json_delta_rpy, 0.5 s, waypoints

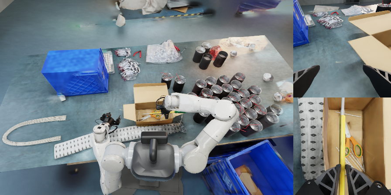R 373 -87 198, 13 22 -97, 99 8 15, 11. L 358 296 168, 79 -22 -56, -28 -96 -2, 82. Camera -136 32 1288, 51 1 -86, 1 -100 0

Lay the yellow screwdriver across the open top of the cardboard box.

{"right": {"position": {"x": 38.8, "y": 89.3, "z": -31.9}, "rotation": {"roll": 0.0, "pitch": 0.0, "yaw": 0.1}, "grip": 0.00}}
